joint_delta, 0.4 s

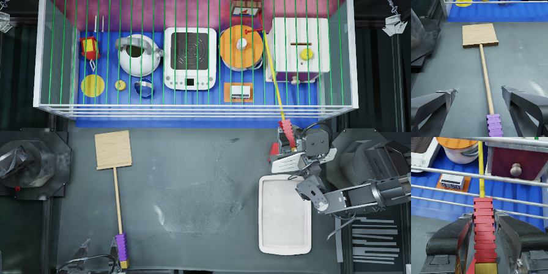R joints 23 -13 53 -58 76 133, 86 -224 128, 81 19 -56, 21 -98 -3, 23. L joints -57 25 4 25 108 -151, -197 241 112, 81 3 -58, 2 -100 -2, 53. Camera -1 -7 853, 9 -2 -100, 0 -100 2

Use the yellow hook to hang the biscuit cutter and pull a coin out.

R591553461548559545477 L500500500500500500501
